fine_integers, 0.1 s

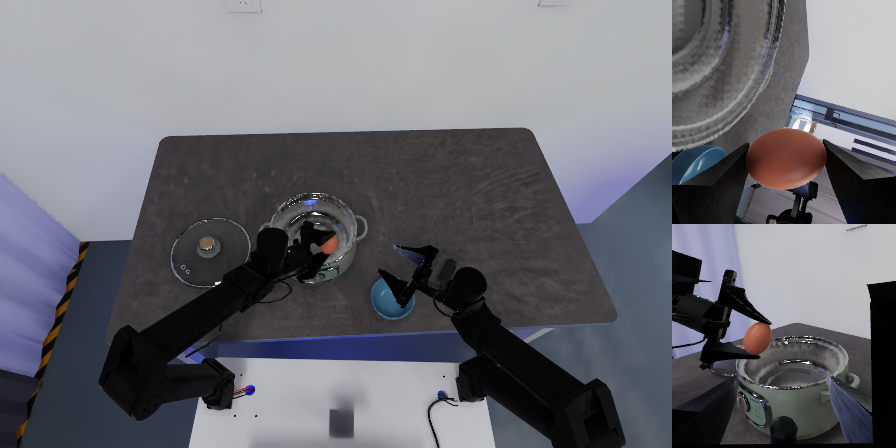R 253 -106 214, 58 81 -3, 81 -58 -10, 75. L 306 36 206, 54 -76 -36, 38 -16 91, 57. Camera -122 46 986, 53 -3 -85, -3 -100 2
25345,-10605,21434,-16958,-7710,-15595,7505,30639,3615,20589,17829,7890,2632,5682

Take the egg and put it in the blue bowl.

25516,-8082,22850,-15893,-8912,-15176,7404,30069,2892,22350,16953,6308,3009,5055
